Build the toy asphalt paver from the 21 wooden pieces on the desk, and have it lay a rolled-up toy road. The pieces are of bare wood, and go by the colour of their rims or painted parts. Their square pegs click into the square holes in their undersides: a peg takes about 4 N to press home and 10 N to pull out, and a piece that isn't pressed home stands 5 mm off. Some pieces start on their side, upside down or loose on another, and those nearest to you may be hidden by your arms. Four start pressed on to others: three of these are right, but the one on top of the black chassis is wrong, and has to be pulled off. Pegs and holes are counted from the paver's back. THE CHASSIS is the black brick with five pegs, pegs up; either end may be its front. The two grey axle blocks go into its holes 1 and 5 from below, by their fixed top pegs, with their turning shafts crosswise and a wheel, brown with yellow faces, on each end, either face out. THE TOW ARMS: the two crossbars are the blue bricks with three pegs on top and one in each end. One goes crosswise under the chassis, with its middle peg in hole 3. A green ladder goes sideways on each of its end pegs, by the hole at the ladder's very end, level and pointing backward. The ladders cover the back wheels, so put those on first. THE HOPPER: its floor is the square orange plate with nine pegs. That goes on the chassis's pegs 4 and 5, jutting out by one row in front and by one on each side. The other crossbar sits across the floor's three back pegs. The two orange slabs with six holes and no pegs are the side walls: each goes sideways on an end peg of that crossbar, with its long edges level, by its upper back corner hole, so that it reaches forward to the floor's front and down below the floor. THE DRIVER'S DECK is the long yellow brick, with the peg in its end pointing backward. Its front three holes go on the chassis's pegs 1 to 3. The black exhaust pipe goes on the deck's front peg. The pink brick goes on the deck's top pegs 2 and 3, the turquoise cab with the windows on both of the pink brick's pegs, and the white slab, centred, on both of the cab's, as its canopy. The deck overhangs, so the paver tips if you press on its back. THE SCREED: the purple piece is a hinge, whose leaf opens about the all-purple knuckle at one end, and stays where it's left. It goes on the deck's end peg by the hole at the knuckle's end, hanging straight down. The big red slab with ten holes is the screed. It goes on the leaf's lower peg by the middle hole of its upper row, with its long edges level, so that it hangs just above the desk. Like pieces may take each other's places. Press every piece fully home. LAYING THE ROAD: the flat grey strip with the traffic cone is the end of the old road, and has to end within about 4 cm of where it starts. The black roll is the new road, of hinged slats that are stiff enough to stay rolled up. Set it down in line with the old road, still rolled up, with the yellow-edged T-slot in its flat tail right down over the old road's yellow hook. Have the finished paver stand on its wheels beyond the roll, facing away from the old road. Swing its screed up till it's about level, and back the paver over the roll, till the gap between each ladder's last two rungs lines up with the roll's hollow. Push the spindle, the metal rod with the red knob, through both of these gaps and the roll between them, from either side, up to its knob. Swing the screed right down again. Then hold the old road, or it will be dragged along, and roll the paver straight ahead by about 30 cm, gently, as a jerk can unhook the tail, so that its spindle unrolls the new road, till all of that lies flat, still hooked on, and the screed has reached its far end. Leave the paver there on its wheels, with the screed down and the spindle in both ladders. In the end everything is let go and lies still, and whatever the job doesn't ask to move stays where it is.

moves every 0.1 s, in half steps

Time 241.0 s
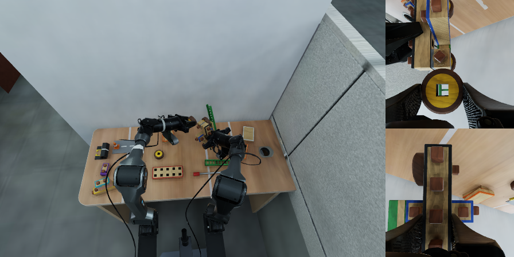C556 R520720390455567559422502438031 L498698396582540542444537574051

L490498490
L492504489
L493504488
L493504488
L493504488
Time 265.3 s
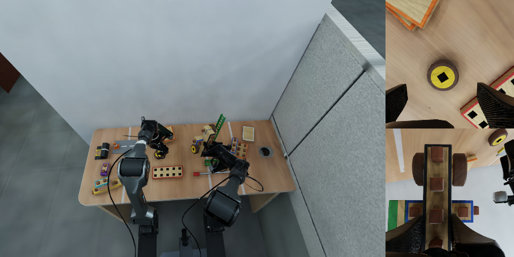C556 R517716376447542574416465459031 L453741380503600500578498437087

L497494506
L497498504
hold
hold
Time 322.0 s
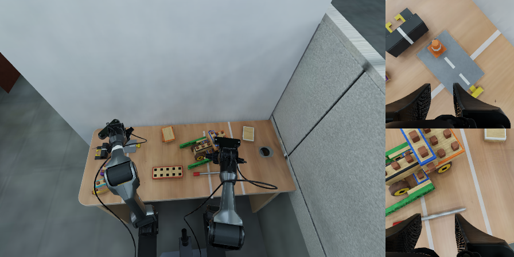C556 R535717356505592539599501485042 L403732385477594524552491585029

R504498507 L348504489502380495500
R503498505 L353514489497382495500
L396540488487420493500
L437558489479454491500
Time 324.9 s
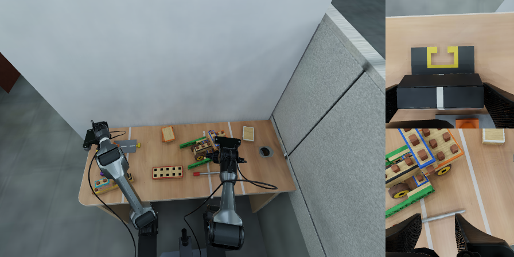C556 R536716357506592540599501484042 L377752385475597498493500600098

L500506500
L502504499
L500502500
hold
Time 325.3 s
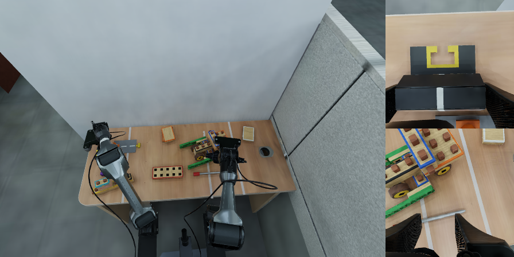C556 R536716357506592540599501484042 L377752384475597498492500600098

hold
hold
L500500500500500500460
L500500500500500500460
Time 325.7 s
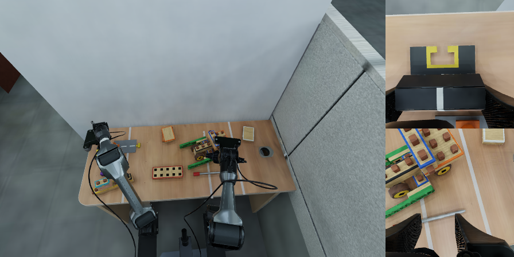C556 R536716357506592540599501484042 L377752384475597498492500600084

L500500500500500500460
L500500500500500500460
L500500500500500500460
L500500500500500500460
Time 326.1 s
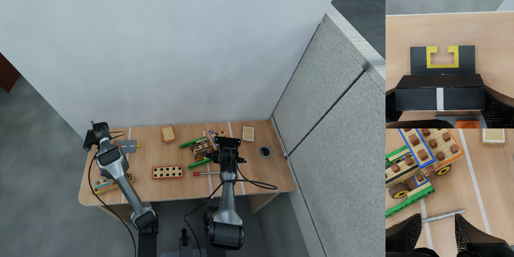C556 R536716357506592540599501484042 L377752384475597498492500600083

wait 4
L500476500
L502452499
L517412502510504506490
L535376506521506509490
L579396516523506508490
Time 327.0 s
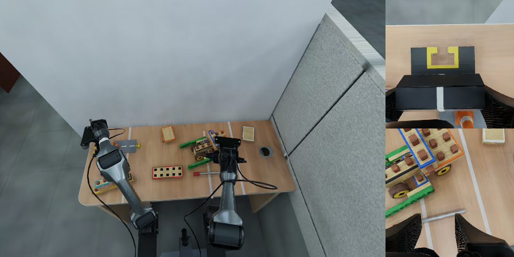C556 R536716357506592540599501484042 L379740384471596504493494600083

L620434524517506502490
L646470530513504495490
L651484532511504494490
L649482531513502495490
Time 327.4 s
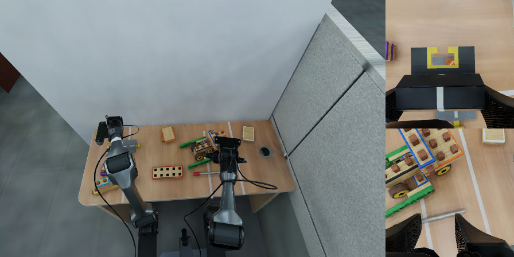C556 R536716357506592540599501484042 L398735387472596509496489599083

L649478531513502495490
L649476531513502495490
L648476529513502495490
L613512520494496497490
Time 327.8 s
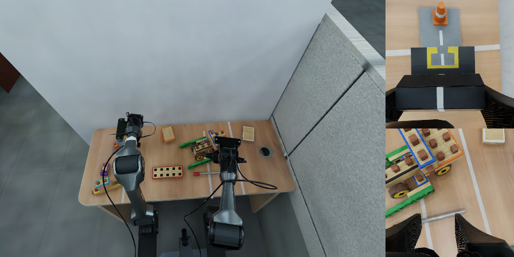C556 R536716357506592540599501484042 L424733393475595516496482598083

L577546513477492499490
L536568503467490502490
L511574496467490502490
L503544496479494503490
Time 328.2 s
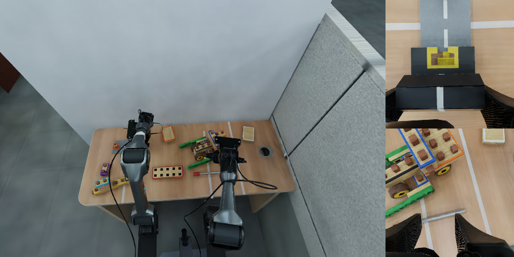C556 R536716357506592540599501484042 L431744394475597500492497600083

L502514499490498503490
L503494501
L504490503
L505490502
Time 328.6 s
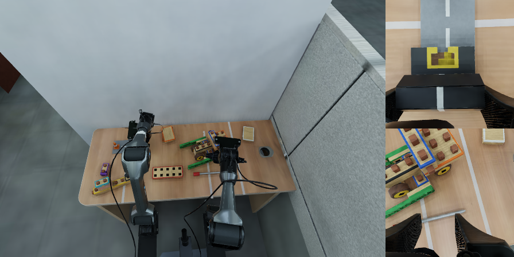C556 R536716357506592540599501484042 L431746394474597498491499600083

L504490500
L503494501
L502496499
hold
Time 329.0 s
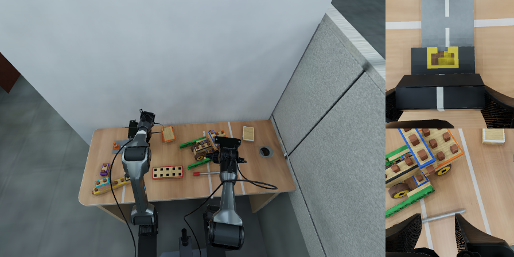C556 R536716357506592540599501484042 L431745394474596498491500600083

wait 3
L501506502
L503512505
L503514505
L502520508501502502490
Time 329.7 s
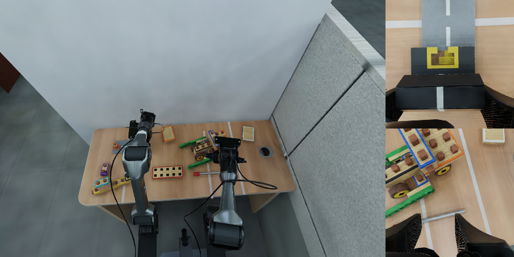C556 R536716357506592540599501484042 L431746394473596497491500600083

L503522510
L504524511502504504490
L503518510
L503514505
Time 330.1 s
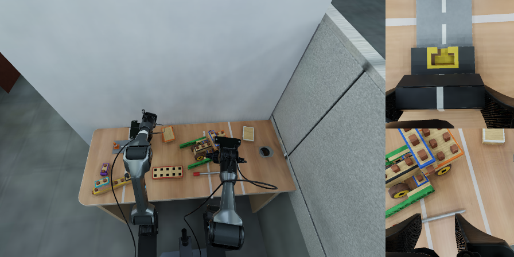C556 R536716357506592540599501484042 L432748396472596498492500600083

L502510504
L501510502
L501510502
L501510502
L500508500
L501506497
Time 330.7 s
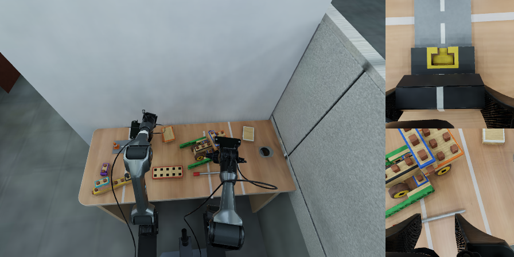C556 R536716357506592540599501484042 L432748396472596498492500600082

L501504497
hold
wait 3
L499502498
L499504498
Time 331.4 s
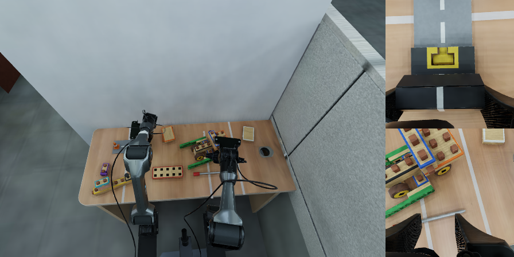C556 R536716357506592540599501484042 L432749396472596498493500600082

hold
L500502500
L500502500
L500506500
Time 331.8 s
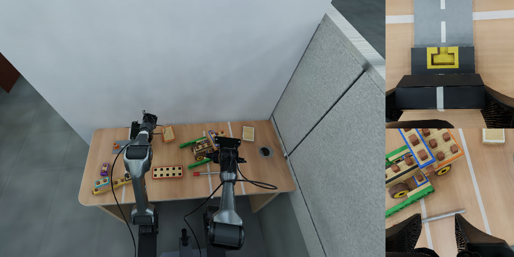C556 R536716357506592540599501484042 L432750396472596498493500600082

L500508500
L503508501
L505506502
L502504499
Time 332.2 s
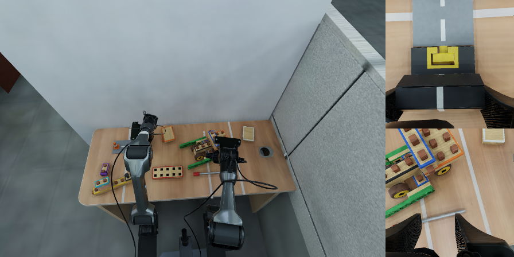C556 R536716357506592540599501484042 L432751396472596498493500600082

L500502496
L496502497
L495500503
L496500505
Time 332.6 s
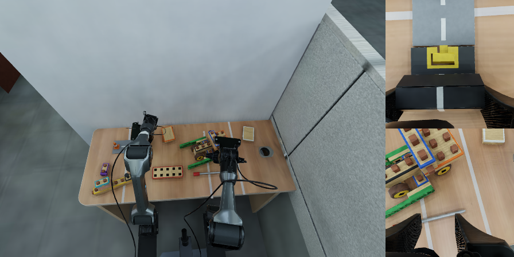C556 R536716357506592540599501484042 L432751395472596498493500600082

L497502504
L497504504
L497506504
L497504504
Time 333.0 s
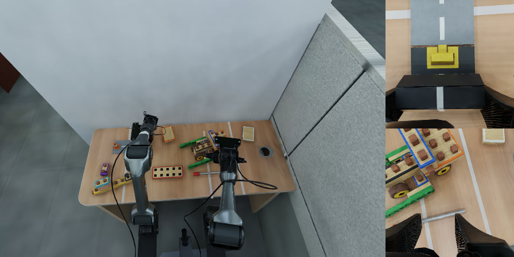C556 R536716357506592540599501484042 L432752395472596498493500600082

L496502502
L496502502
L496502500
L497502499
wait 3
L497502499499498498517
L500502500499500498517
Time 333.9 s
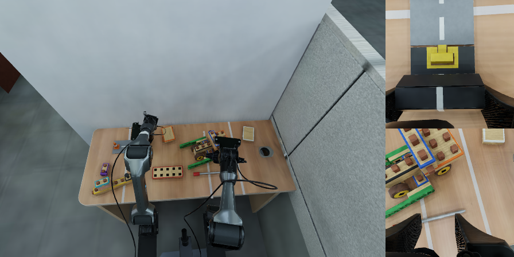C556 R536716357506592540599501484042 L432752396472596498493500600090

L500502500499500498515
hold
hold
hold
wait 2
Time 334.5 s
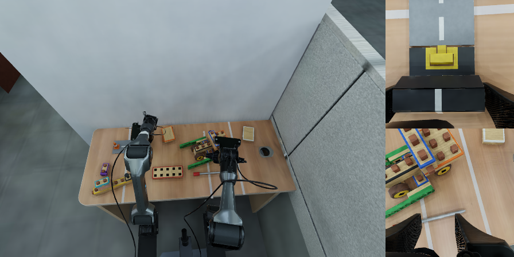C556 R536716357506592540599501484042 L432753396472596498493500600098

hold
L503486501
L505476502504500500500
L509466500
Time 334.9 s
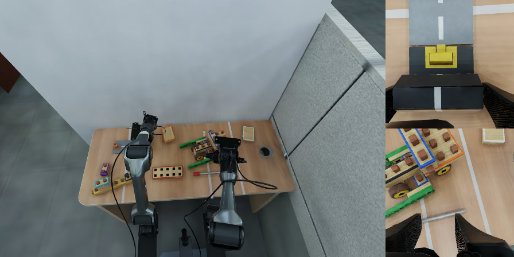C556 R536716357506592540599501484042 L432752396472596499493499600098

L511458499506500499500
L512456498506502499500
L515456499506502499500
L520460491
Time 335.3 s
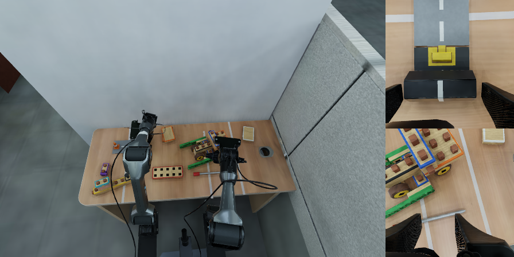C556 R536716357506592540599501484042 L433746396473596502493496600098

L523466483504502498500
L525476475503502496500
L525488466499502494500
L526496461499500494500
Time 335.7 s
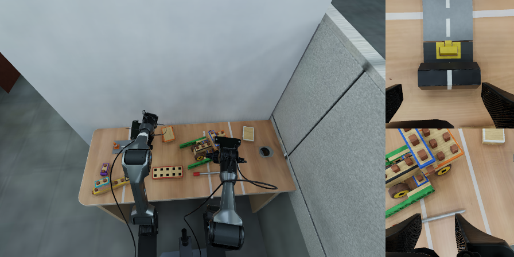C556 R536716357506592540599501484042 L436743393474597503493495600098

L530498459499500494500
L543496440499500489500
L554496423501500486500
L569496397500500479500
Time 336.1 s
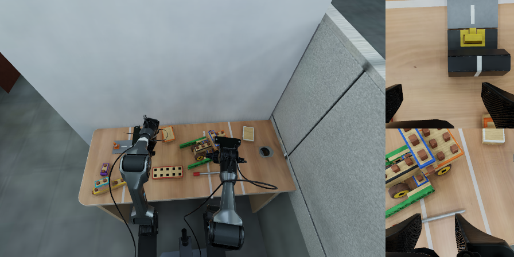C556 R536716357506592540599501484042 L442742381480598501494498600098

L579496382499500478500
L585496372500498475500
L586496369500498475500
L571498391499498478500
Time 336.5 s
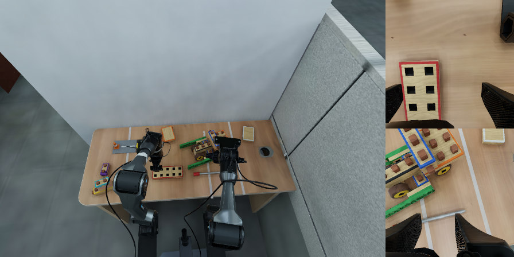C556 R536716357506592540599501484042 L455741361493600499493500600098

L558498414499498482500
L535498451501498490500
L520500478
L508502493
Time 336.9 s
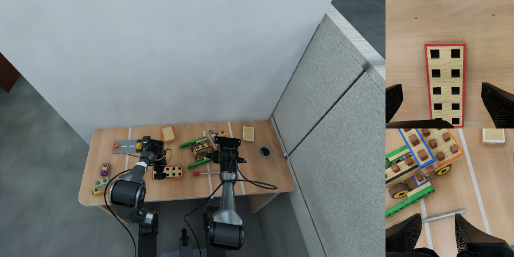C556 R536716357506592540599501484042 L460740353499600499493501600098

L505502497
L504502495
L504502495
L503500496
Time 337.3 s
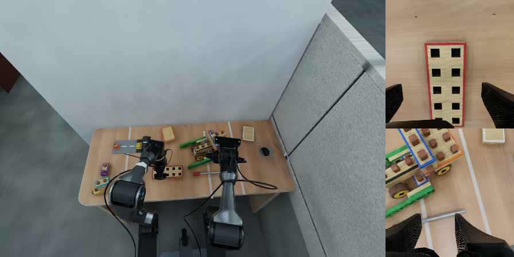C556 R536716357506592540599501484042 L460740352499600500492500600098

hold
hold
hold
hold
L501510502
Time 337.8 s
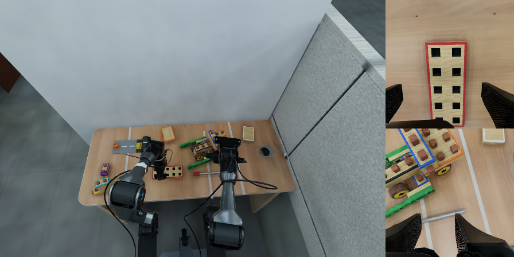C556 R536716357506592540599501484042 L460740352499600500492500600098

L502518504499500498500
L501532506501502497500
L502544508
L501554506
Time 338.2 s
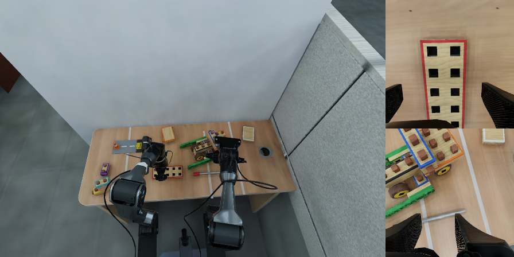C556 R536716357506592540599501484042 L461745353500600501492499600098

L500556504499502498500
L497548504
L496538502
L496524502
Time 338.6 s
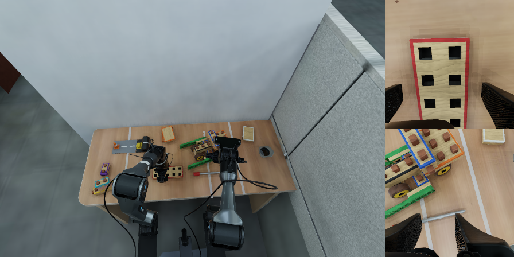C556 R536716357506592540599501484042 L462751353501600502493498600098

L496514500
L497508499
L497508499
L496508497
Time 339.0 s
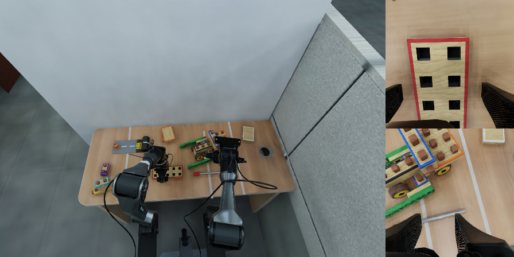C556 R536716357506592540599501484042 L462752354501600502493498600098

L495506498
L497504499
hold
hold
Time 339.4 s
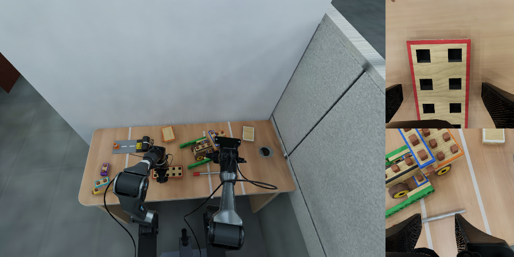C556 R536716357506592540599501484042 L461753353501600501493499600098

hold
hold
hold
L500500500500500500460
L498500501500500500460
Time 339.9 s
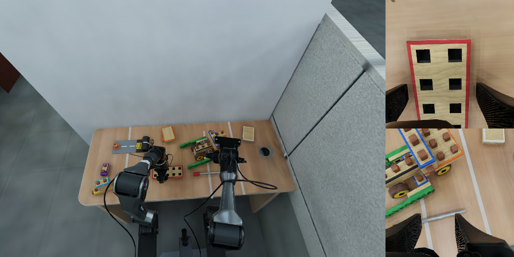C556 R536716357506592540599501484042 L461753353501600501493499600085

L498500501500500500460
L501500502500500500460
L501500502500500500460
L500500500500500500460
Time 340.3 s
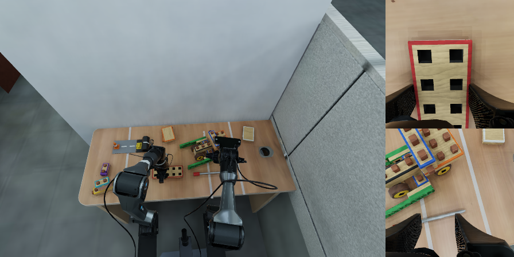C556 R536716357506592540599501484042 L461753353501600501493499600063

L501500502500500500460
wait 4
R500500500500500500496 L500476500
L500454500
L501430522520518491490
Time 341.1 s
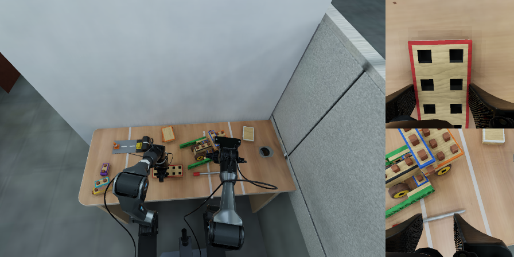C556 R536716357506592540599501484039 L461750354501600501494499600063

L502414542542536484490
L504418557557550478490
L508426564563554477490
R478498505502490508500 L508440561560550481490
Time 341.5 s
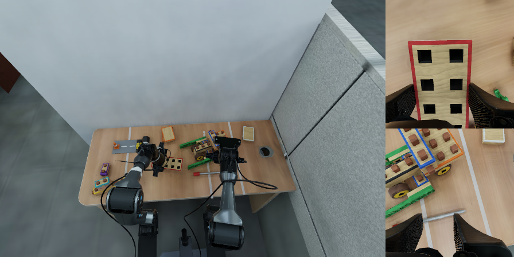C556 R536716357506592540599501484039 L461740361514596522513476596063

R456494508507482517500 L509448554554546482490
R416488516511464533500 L508452548550540484490
R384484525517452543500 L507452546550538484490
R365478528521444550500 L506450545550538484490
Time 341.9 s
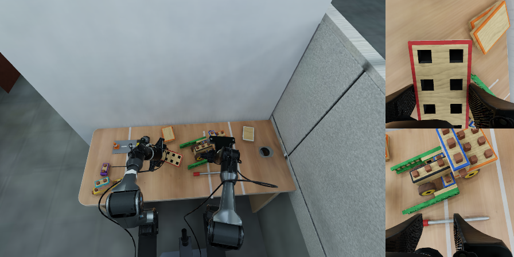C556 R523715360482588543598518503039 L462733371535583543531446578063

R360478528520440553500 L506448545550540484490
R359480526521440555500 L510446547552544483490
R359482522519440556500 L514446547553548480490
R358486520517444552500 L517446543550544482490
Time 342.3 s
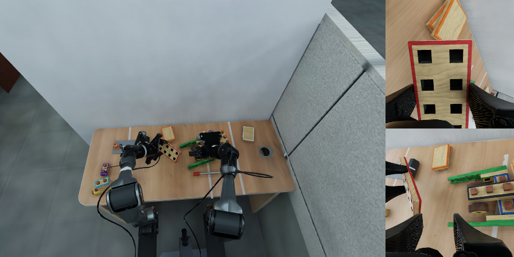C556 R502712365445573541583543536039 L462727379552566554540425553063

R357490518516446550500 L515446540546538484490
R383506516512462534500 L512460526530524488490
R413522515506480519500 L510472510519514492490
R453520510502494508500 L508480502509508495490
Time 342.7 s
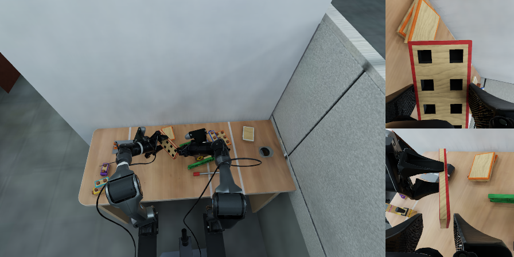C556 R485713369426560532566553553039 L463723383562555556541417537063

R478512505 L507484501505506497490
R490504499 L506484499505504497490
R493500495 L506484499505504497490
R493500495 L506486499
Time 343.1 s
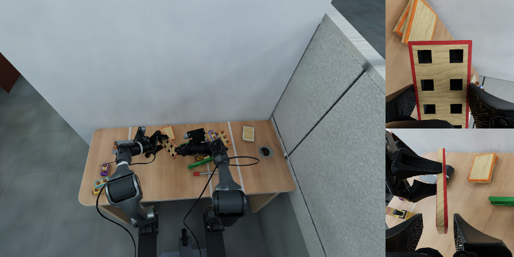C556 R484714370427559533567553553039 L463722383564554555541416536063

R493502495 L504490500
R494502494 L502492499
R496500497 L500494500
R499500498 L500496500
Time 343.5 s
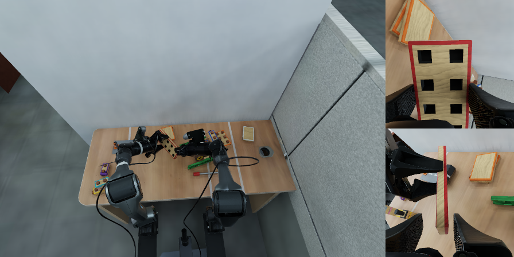C556 R483714369426559533566554553039 L464721383564553555541415534063

hold
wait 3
R494506501500498500500
R489514504
R479526511502494499500
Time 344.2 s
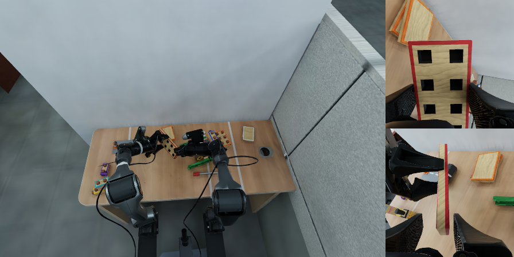C556 R482715369425559532565554554039 L464721383564553555541415534063

R473534517
R468536520
R463534520500498500500
R468528517
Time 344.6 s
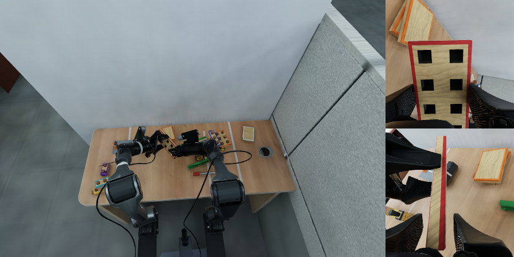C556 R476721372425559529564554555039 L464721383564553555541415534063

R474522514
R485510510
R495502507
R500500504
